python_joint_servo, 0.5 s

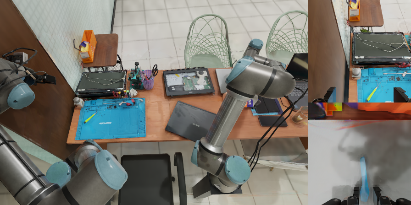R joints 59 -50 81 -120 -90 -29, 672 -653 39, -1 0 -100, 3 100 0, 25. L joints -44 -54 -112 -85 69 -137, 376 463 419, 47 -2 -88, 0 -100 2, 87. Camera -165 -41 1070, 53 0 -85, -3 -100 -2
right.servo_j([1.027, -0.881, 1.417, -2.101, -1.573, -0.514])
right.gripper.move(0.025)
left.servo_j([-0.759, -0.936, -1.948, -1.489, 1.208, -2.394])
left.gripper.move(0.087)

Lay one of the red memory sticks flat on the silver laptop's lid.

right.servo_j([1.136, -1.082, 1.620, -2.157, -1.530, -0.474])
right.gripper.move(0.033)
left.gripper.move(0.088)
